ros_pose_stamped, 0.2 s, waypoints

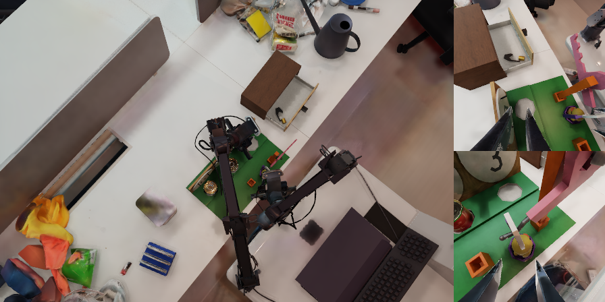R 181 -36 63, 58 -45 -68, -63 -78 -1, 40. L 339 -102 173, -24 -70 -67, -95 32 0, 16. Camera 152 249 1498, 16 -18 -97, -76 -65 0
right_pose: {position: {x: 0.1814, y: -0.0363, z: 0.0626}, orientation: {x: 0.863, y: -0.308, z: 0.379, w: 0.127}}
right_gripper: {position: 0.0395}
left_pose: {position: {x: 0.3387, y: -0.1016, z: 0.1725}, orientation: {x: 0.532, y: -0.744, z: 0.236, w: 0.329}}
left_gripper: {position: 0.0162}

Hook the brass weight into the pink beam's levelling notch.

right_pose: {position: {x: 0.1673, y: -0.0353, z: 0.1126}, orientation: {x: 0.887, y: -0.282, z: 0.359, w: 0.073}}
right_gripper: {position: 0.0408}
left_pose: {position: {x: 0.3388, y: -0.1018, z: 0.1723}, orientation: {x: 0.533, y: -0.743, z: 0.240, w: 0.325}}
left_gripper: {position: 0.0165}
